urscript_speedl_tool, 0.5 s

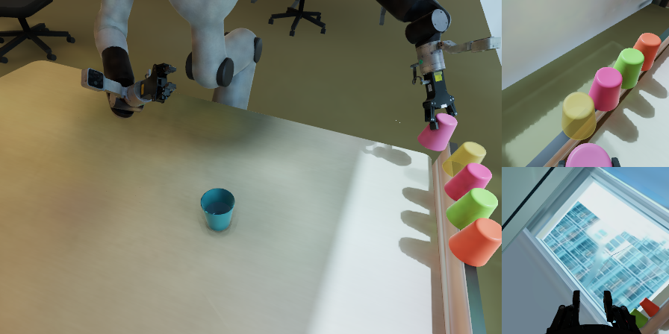R -166 352 612, 64 -58 -50, 2 67 -75, 30. L 543 468 650, 26 71 -66, -91 -4 -40, 60. Camera 619, 4 72 70, 100 -5 0

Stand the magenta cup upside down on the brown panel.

speedl(in_tool([0.000, 0.000, 0.000, 0.00, 0.00, 0.00]), a=5) # right
rq_move(143) # right
speedl(in_tool([0.002, -0.022, -0.007, 0.05, 0.00, 0.01]), a=5) # left
rq_move(71) # left
